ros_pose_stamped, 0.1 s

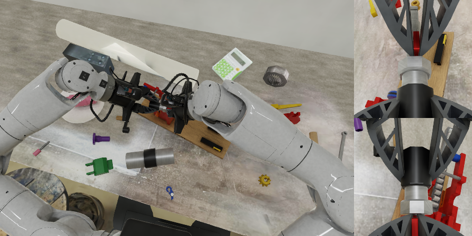R 415 60 272, 22 53 -82, 97 1 26, 4. L 421 117 256, 19 -71 -68, -97 0 -26, 26. Camera 105 -29 965, 38 9 -92, 23 -97 0
right_pose: {position: {x: 0.4150, y: 0.0605, z: 0.2718}, orientation: {x: -0.647, y: -0.701, z: -0.280, w: 0.103}}
right_gripper: {position: 0.0043}
left_pose: {position: {x: 0.4209, y: 0.1170, z: 0.2559}, orientation: {x: 0.612, y: -0.682, z: 0.356, w: 0.182}}
left_gripper: {position: 0.0259}

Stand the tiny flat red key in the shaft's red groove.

right_pose: {position: {x: 0.4162, y: 0.0599, z: 0.2721}, orientation: {x: -0.644, y: -0.698, z: -0.293, w: 0.108}}
right_gripper: {position: 0.0000}
left_pose: {position: {x: 0.4205, y: 0.1167, z: 0.2561}, orientation: {x: 0.612, y: -0.682, z: 0.355, w: 0.183}}
left_gripper: {position: 0.0000}
